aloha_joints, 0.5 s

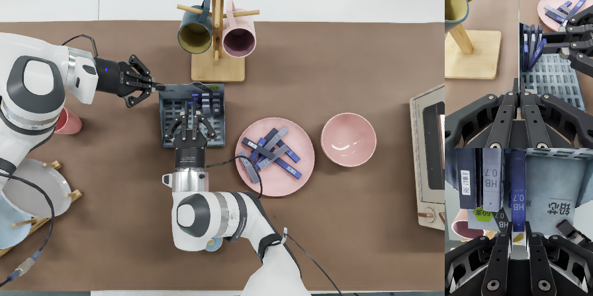R joints 62 35 -17 -102 -114 127 -39, 633 77 126, 100 0 -8, -1 100 -9, 18. L joints -1 29 -12 -91 -52 117 108, 683 157 131, 1 -77 -63, -100 -1 0, 3. Camera 439 -1 854, 12 0 -99, -1 -100 0
[-0.021, 0.514, -0.211, -1.591, -0.907, 2.036, 1.884, 0.04, 1.077, 0.610, -0.295, -1.772, -1.996, 2.217, -0.680, 0.20]

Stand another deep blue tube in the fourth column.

[-0.022, 0.521, -0.206, -1.583, -0.893, 2.025, 1.877, 0.00, 1.075, 0.619, -0.292, -1.783, -2.005, 2.209, -0.659, 0.00]
